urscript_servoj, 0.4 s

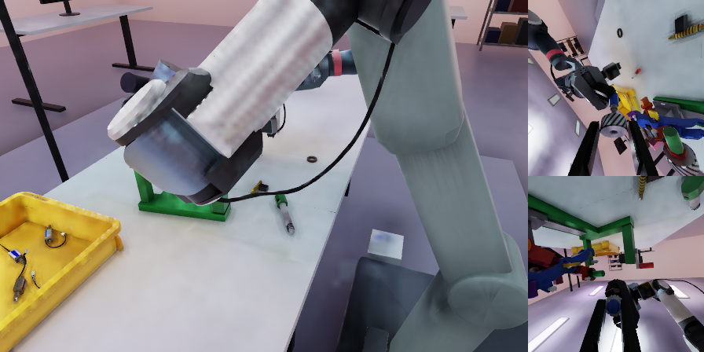R joints -12 -38 13 -105 -108 53 11, 286 -65 181, 22 94 -26, -96 26 13, 16. L joints -45 54 -43 -106 107 41 -91, 303 -13 211, -1 -90 -44, 39 40 -83, 36. Camera -87 676 538, 33 -77 -54, -92 -39 -1
servoj([-0.2066, -0.6630, 0.2238, -1.8315, -1.8853, 0.9293, 0.1995]) # right
rq_move(167) # right
servoj([-0.7823, 0.9356, -0.7493, -1.8570, 1.8652, 0.7177, -1.5936]) # left
rq_move(54) # left

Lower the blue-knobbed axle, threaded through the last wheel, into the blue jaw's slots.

rq_move(255) # right
servoj([-0.7864, 0.9264, -0.7609, -1.8555, 1.8508, 0.7093, -1.6041]) # left
rq_move(75) # left
